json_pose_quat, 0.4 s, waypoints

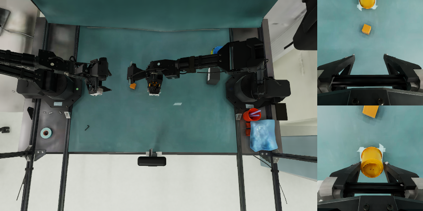R 18 -5 50, 1 1 -100, 100 -4 0, 49. L 7 207 111, 1 -51 -86, -100 -3 1, 66. Camera -257 -21 941, 18 0 -98, 0 -100 0
{"right": {"position": [0.018, -0.005, 0.050], "rotation": [0.002, -0.722, -0.692, -0.005], "gripper": 0.049}, "left": {"position": [0.007, 0.207, 0.111], "rotation": [0.186, 0.692, -0.673, 0.185], "gripper": 0.066}}

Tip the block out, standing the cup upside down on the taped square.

{"right": {"position": [0.018, -0.005, 0.049], "gripper": 0.066}, "left": {"rotation": [0.186, 0.692, -0.672, 0.185], "gripper": 0.046}}
